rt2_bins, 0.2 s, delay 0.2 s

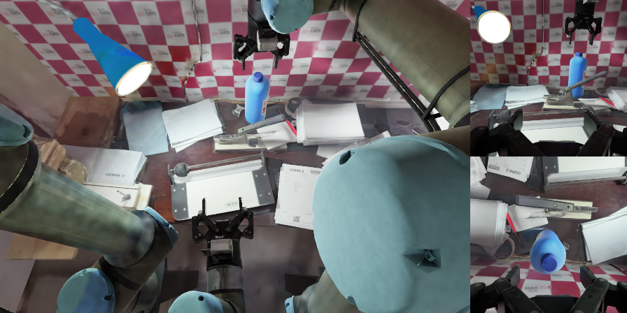R 605 -42 256, 6 1 -100, -11 99 0, 88. L 228 52 161, 96 10 -26, 11 -99 0, 88. Camera 71 -4 748, 43 4 -90, 4 -100 -3

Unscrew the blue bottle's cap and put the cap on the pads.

0 129 128 119 128 128 128 96 128 128 128 128 128 128 1
